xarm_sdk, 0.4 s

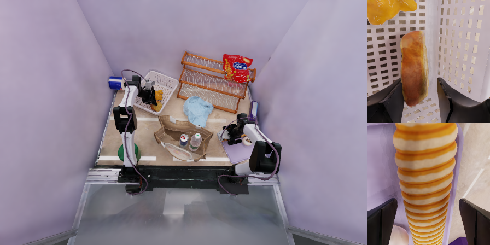R 276 -335 30, 13 16 -98, 94 28 18, 78. L 503 229 66, 24 -58 -78, -35 -80 49, 37. Camera -108 49 967, 45 -4 -89, 0 -100 5
right.set_servo_cartesian([276.2, -335.2, 30.4, 169.8, -6.8, 107.8])
right.set_gripper_position(780)
left.set_servo_cartesian([502.9, 229.0, 65.6, 147.7, -23.2, -9.5])
left.set_gripper_position(363)

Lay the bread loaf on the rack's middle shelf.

right.set_servo_cartesian([275.3, -331.9, 27.6, 169.8, -7.9, 107.7])
right.set_gripper_position(771)
left.set_servo_cartesian([502.6, 229.0, 65.8, 147.6, -23.1, -9.5])
left.set_gripper_position(357)
